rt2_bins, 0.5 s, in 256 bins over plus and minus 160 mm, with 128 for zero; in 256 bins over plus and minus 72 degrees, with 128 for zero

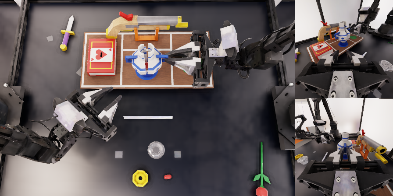R 148 -57 112, 0 100 3, 100 0 -2, 8. L 53 94 82, 72 -66 -21, -67 -74 0, 30. Camera -131 -2 693, 27 1 -96, 0 -100 -1

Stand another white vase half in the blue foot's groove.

0 127 126 127 128 128 128 255 128 128 128 128 128 128 128
